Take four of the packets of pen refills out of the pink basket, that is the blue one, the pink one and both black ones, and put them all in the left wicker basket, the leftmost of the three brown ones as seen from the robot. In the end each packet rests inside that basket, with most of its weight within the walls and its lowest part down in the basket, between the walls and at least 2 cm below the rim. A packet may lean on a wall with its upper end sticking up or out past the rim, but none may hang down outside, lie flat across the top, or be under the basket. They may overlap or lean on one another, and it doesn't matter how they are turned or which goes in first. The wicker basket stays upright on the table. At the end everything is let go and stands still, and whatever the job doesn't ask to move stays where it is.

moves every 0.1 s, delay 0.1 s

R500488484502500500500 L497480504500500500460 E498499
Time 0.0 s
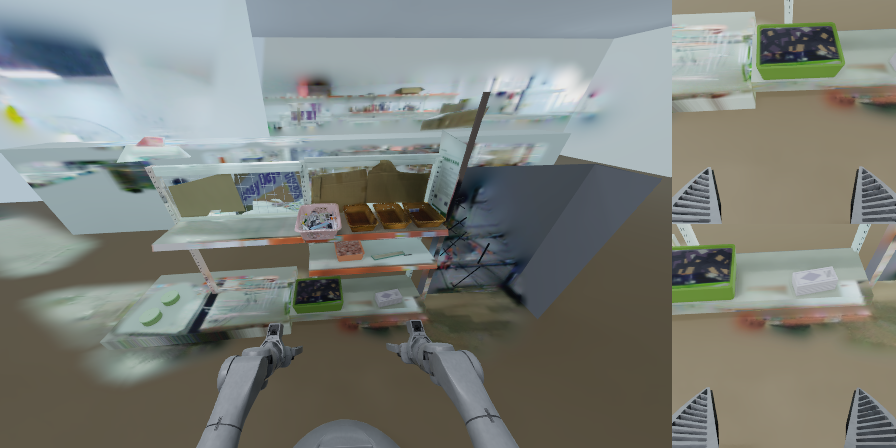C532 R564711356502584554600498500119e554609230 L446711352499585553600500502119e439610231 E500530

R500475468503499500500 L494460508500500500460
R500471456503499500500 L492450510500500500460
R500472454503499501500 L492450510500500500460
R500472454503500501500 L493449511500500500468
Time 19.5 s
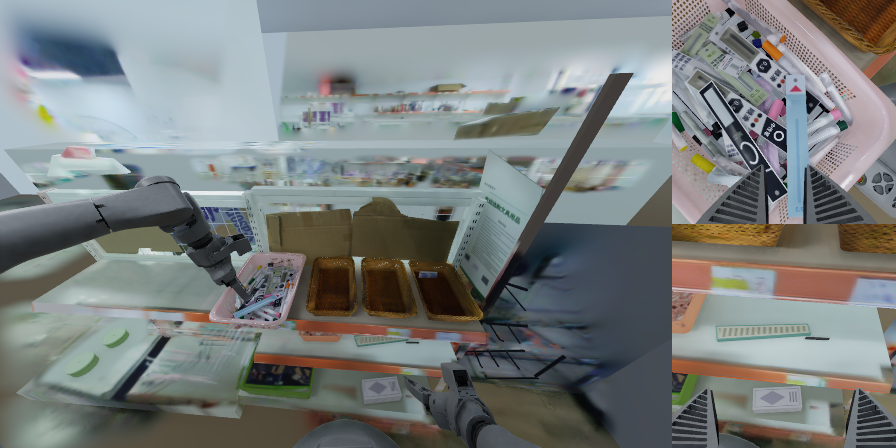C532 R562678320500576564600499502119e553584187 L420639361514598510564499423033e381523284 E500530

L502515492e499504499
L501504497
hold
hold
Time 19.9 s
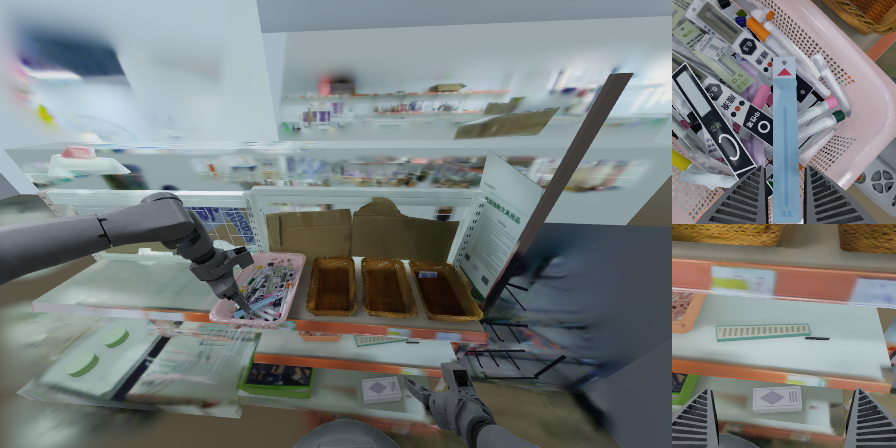C532 R562678320500576564600499502119e553584187 L420643359515598510564498423033e381524283 E500530

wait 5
L501502501499500500500
L502504501
L502504502
L501505502500499500500
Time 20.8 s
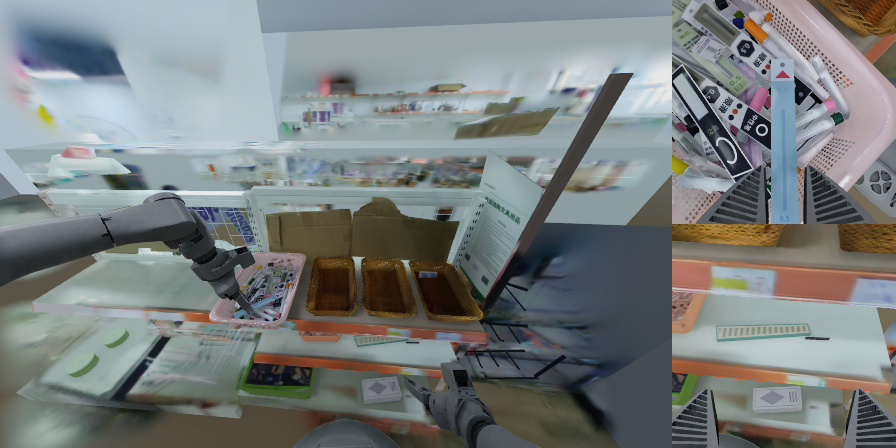C532 R562678320500576564600499502119e553584187 L421644359515598509564498423033e382525284 E500530

L501505501
L501504501
L502503501
L501503501
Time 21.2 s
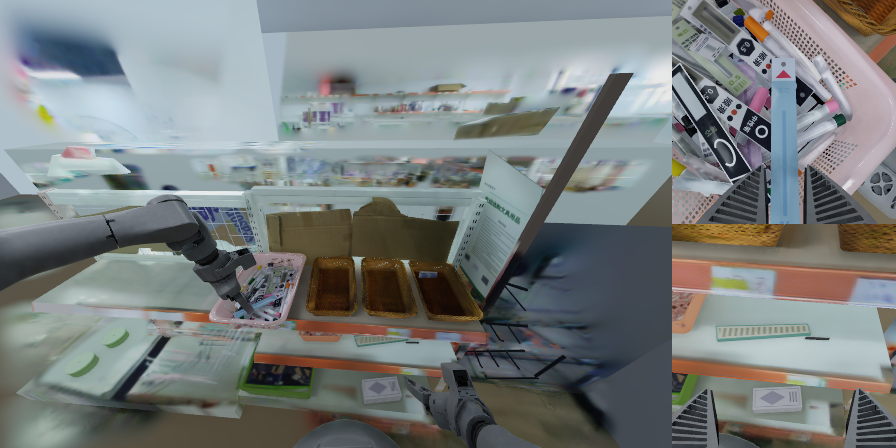C532 R562678320500576564600499502119e553584187 L422645360515598509565498424033e382525285 E500530

L501503501
L500503501e502495503
L501503500e502494503
L500497507
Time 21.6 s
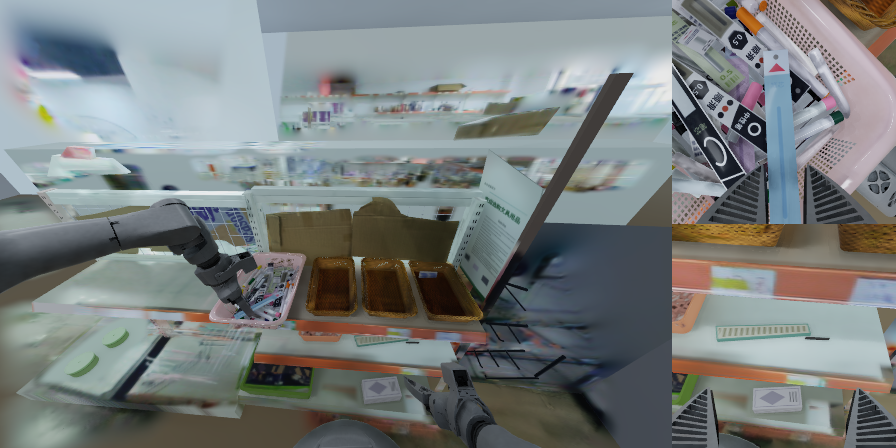C532 R562678320500576564600499502119e553584187 L422647359515598509565497424033e382525286 E500530

L500499505
L500502502
L500503501
L500504500
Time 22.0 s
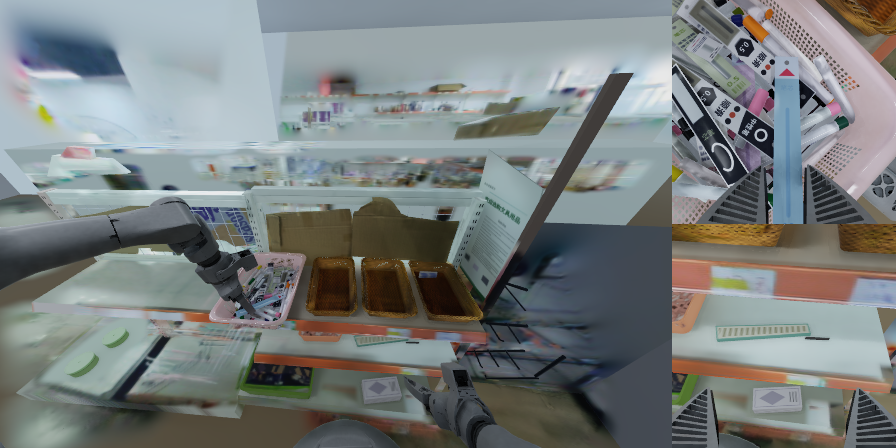C532 R562678320500576564600499502119e553584187 L422647360515598510565498424033e383524286 E500530

L500504500
L500504500
L500503500
hold
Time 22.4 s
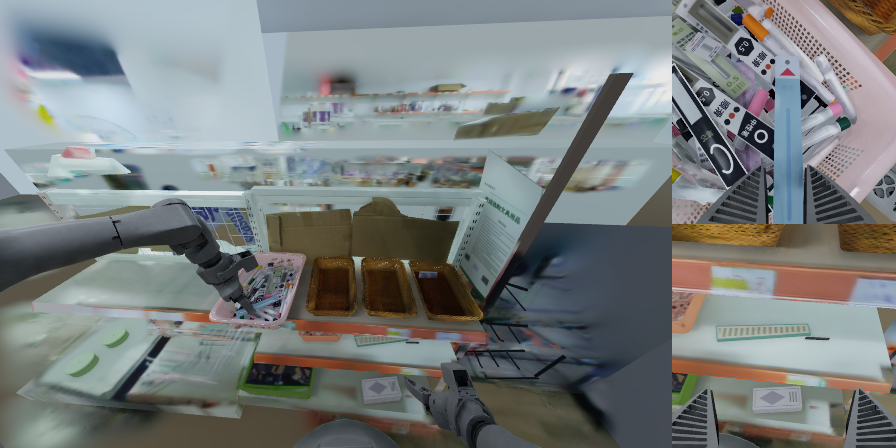C532 R562678320500576564600499502119e553584187 L422648360515598510565498424033e383525287 E500530

Le501495502
Le501495502
L500495506
hold
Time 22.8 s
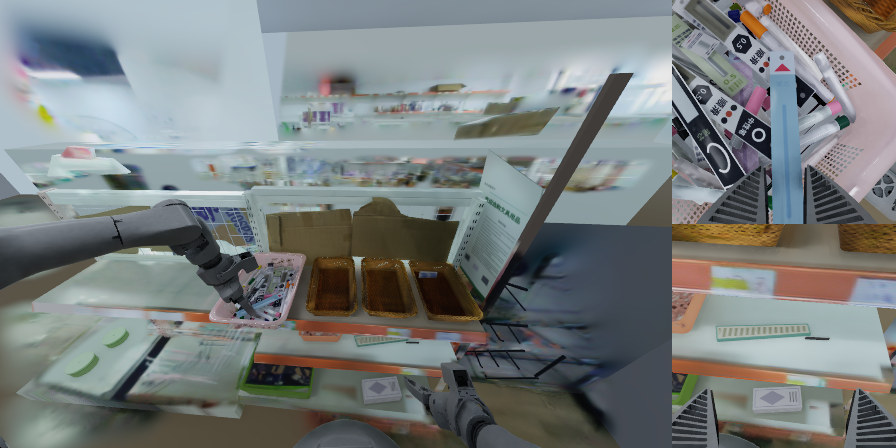C532 R562678320500576564600499502119e553584187 L423648361515598510565498424033e383524287 E500530

L499503497
L499502498
hold
hold
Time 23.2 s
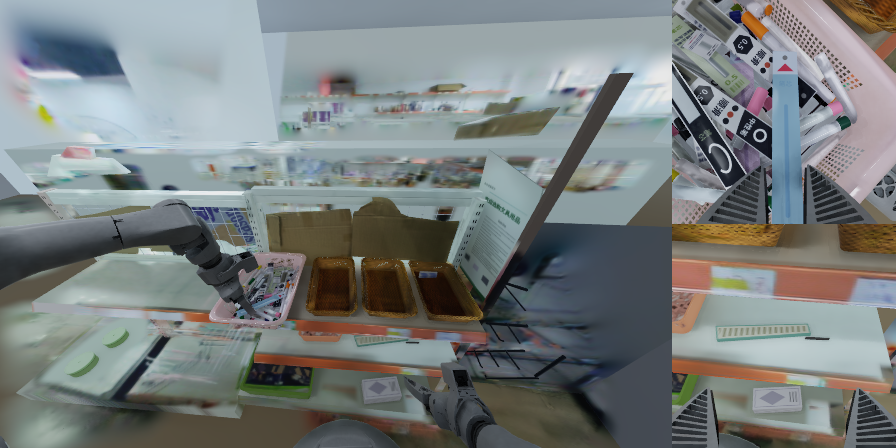C532 R562678320500576564600499502119e553584187 L422649360515598509565498424033e383524287 E500530

hold
hold
L500500500500500499495
L500500500500500499495
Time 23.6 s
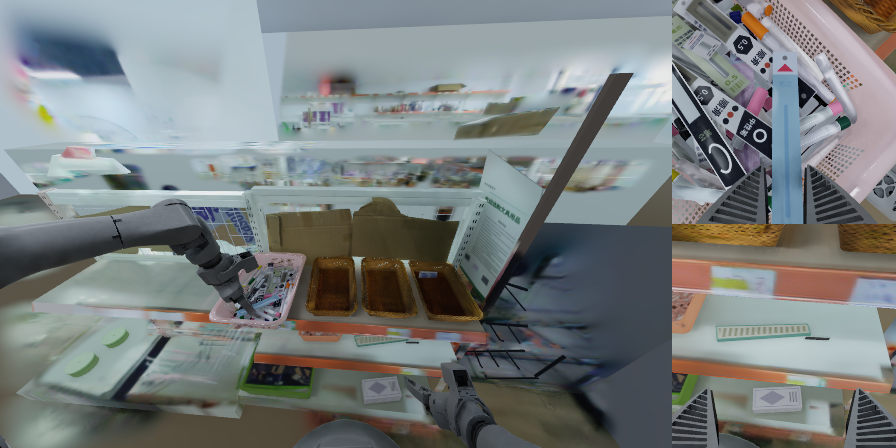C532 R562678320500576564600499502119e553584187 L423649360515598510565497424032e383524287 E500530

L499500499500500500492
L499500500500500500492
L499500500500500500492
L499500500500500500492
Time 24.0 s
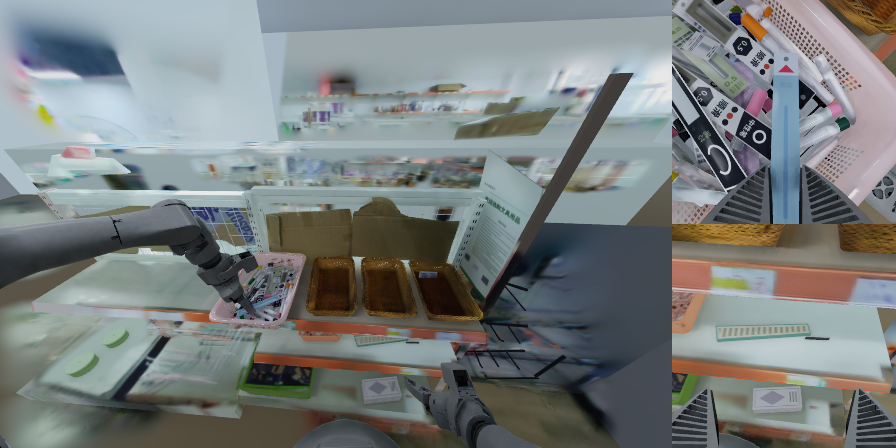C532 R562678320500576564600499502119e553584187 L423649360516598510565497424025e383524287 E500530

L499500500500500500495
L499500500500500500495
L500493501500500501506
L500486501
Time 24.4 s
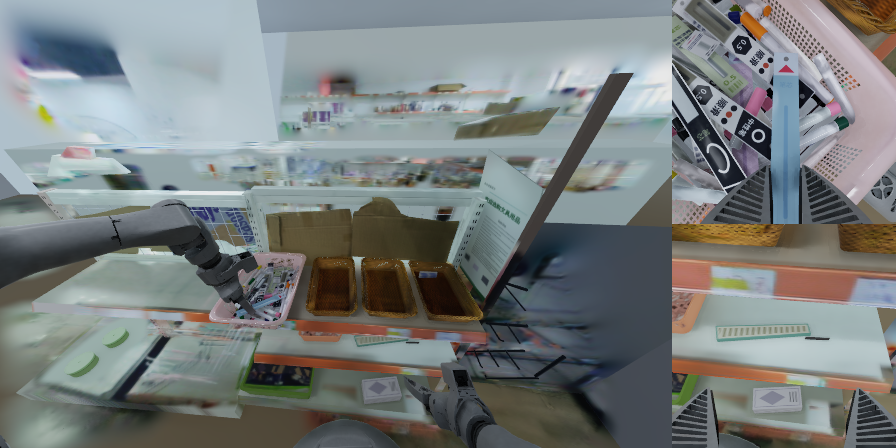C532 R562678320500576564600499502119e553584187 L422648360516598509565497424024e383523287 E500530

L507475502500497500500
L513469504501494499500
L526467506502490499500
L536467507502486499500
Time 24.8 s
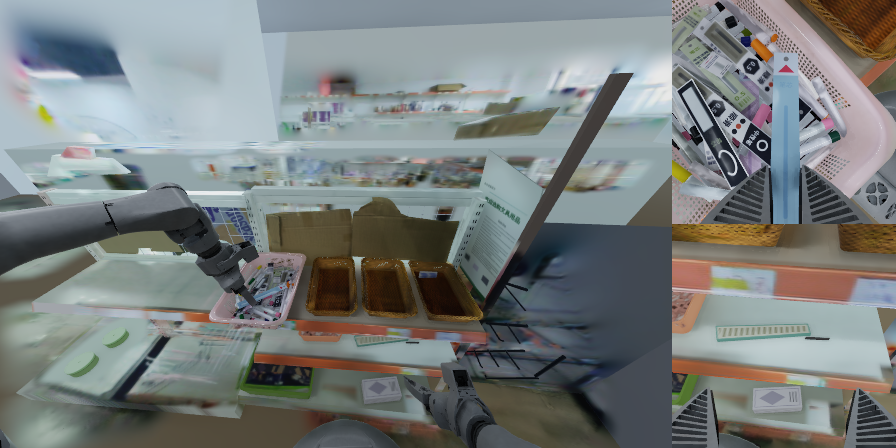C532 R562678320500576564600499502119e553584187 L428636364516598514572498430024e384520288 E500530

L542471506501486500500e514487520
L545470508500485500500e518480525
L552458518503483500500e522472526
L558452523505482499500e525467526
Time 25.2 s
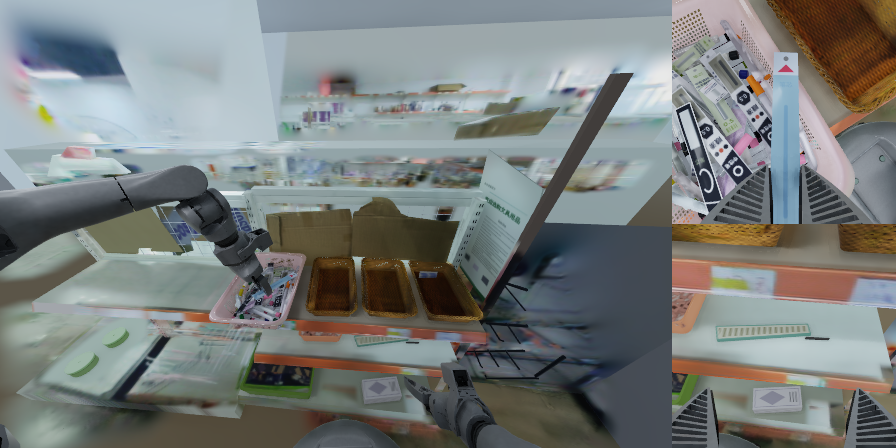C532 R562678320500576564600499502119e553584187 L441629364514598516581498441024e387517292 E500530

L560450523505480499500e529463525
L559449524505480499500e533460523
L537464518504488500500e522473514
L515482510503497500500
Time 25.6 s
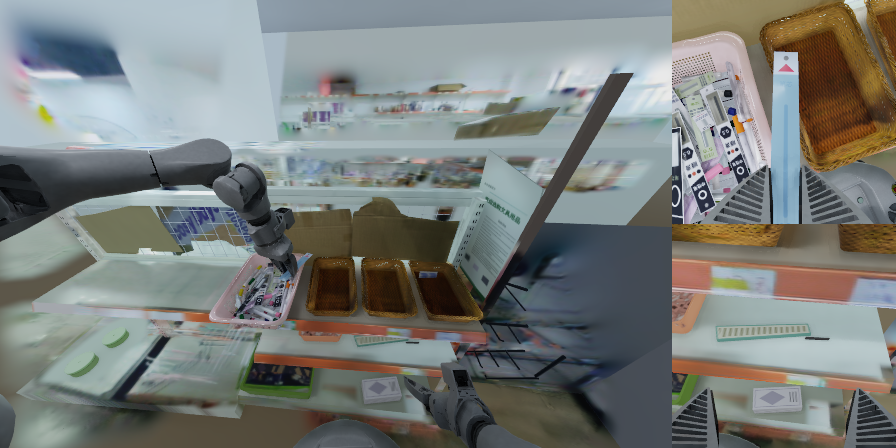C532 R562678320500576564600499502119e553584187 L462612372511596524593499463024e396506300 E500530

L503497501
L502499499
L502499499
L502499499
hold
